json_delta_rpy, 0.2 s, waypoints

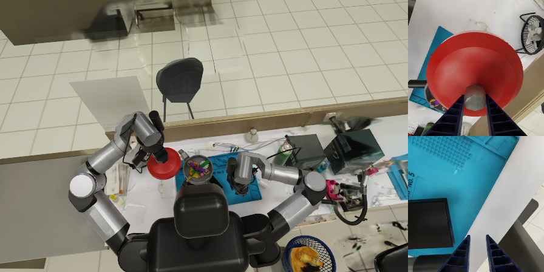R 249 -200 171, 0 0 -100, -87 -50 0, 23. L 379 130 370, 1 -1 -100, 82 57 0, 30. Camera -83 -35 1323, 50 -3 -86, -11 -99 -2

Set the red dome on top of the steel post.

{"right": {"position": {"x": 0.2, "y": 0.1, "z": 0.2}}, "left": {"position": {"x": 0.8, "y": -20.5, "z": 9.0}, "rotation": {"roll": -0.1, "pitch": 0.0, "yaw": 2.6}, "grip": 0.00}}
